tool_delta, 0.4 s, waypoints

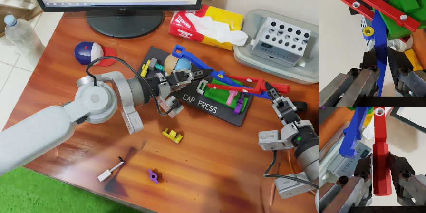R 258 662 259, -22 40 89, -54 -81 23, 20. L 124 706 319, 91 21 36, -27 96 12, 16. Camera 842, 0 95 31, 100 0 0

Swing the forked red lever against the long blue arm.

R500496500498500502480 L500500501500500500484
